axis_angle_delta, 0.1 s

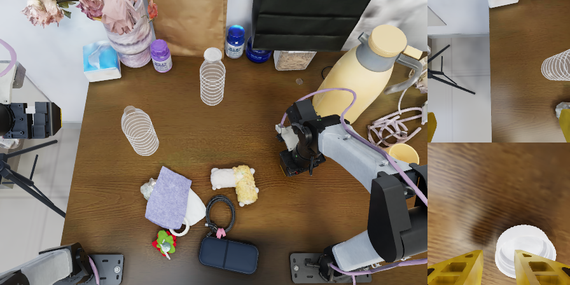R 261 -242 22, -1 0 -100, 37 -93 0, 25. L 274 350 303, 48 -1 -88, -1 -100 0, 94. Camera 1 1 852, 37 -2 -93, -1 -100 2

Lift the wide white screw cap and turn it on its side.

right position: 0.1 0.0 -0.3; rotation: -0.21 0.97 -0.10 0.3; gripper: 2.4
left position: 0.0 0.0 0.0
